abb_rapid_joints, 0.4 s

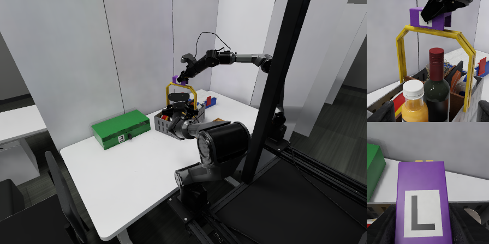R joints 40 105 -97 -28 41 35, 453 -38 308, 76 22 -61, 27 -96 0, 36. L joints -16 51 -16 50 -33 -41, 247 141 281, 75 -65 -14, -65 -76 0, 59. Camera -306 599 662, 64 -55 -54, -65 -76 0
T_ROB_R: MoveAbsJ [40.2,105.1,-97.5,-28.1,41.2,35.3], vmax, fine, tool0;
T_ROB_R: g_MoveTo 36.0;
T_ROB_L: MoveAbsJ [-16.4,50.5,-16.2,49.6,-33.4,-40.5], vmax, fine, tool0;
T_ROB_L: g_MoveTo 58.8;

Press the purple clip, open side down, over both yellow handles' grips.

T_ROB_R: MoveAbsJ [39.9,104.8,-93.0,-30.9,37.1,38.9], vmax, fine, tool0;
T_ROB_R: g_MoveTo 0.0;
T_ROB_L: MoveAbsJ [-16.2,50.9,-16.3,49.8,-33.7,-40.8], vmax, fine, tool0;
T_ROB_L: g_MoveTo 60.4;
